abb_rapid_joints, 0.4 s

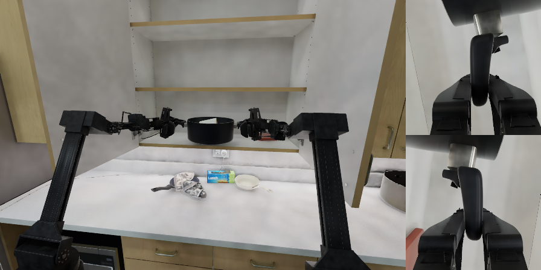R joints 4 28 -20 -84 -26 -17, 685 -182 475, 88 46 -8, 2 15 99, 10. L joints -2 29 -21 81 -26 20, 687 171 475, 87 -48 -8, 0 17 -99, 13. Camera -282 -85 644, 96 12 -24, 12 -99 0
T_ROB_R: MoveAbsJ [4.1,28.4,-20.0,-84.1,-26.0,-16.9], vmax, fine, tool0;
T_ROB_R: g_MoveTo 9.6;
T_ROB_L: MoveAbsJ [-1.6,28.8,-21.3,81.2,-26.4,20.4], vmax, fine, tool0;
T_ROB_L: g_MoveTo 12.7;

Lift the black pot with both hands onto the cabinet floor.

T_ROB_R: MoveAbsJ [4.0,44.5,-44.4,-101.5,-25.2,1.9], vmax, fine, tool0;
T_ROB_R: g_MoveTo 0.0;
T_ROB_L: MoveAbsJ [-1.8,45.2,-47.3,99.8,-25.8,-0.3], vmax, fine, tool0;
T_ROB_L: g_MoveTo 0.0;
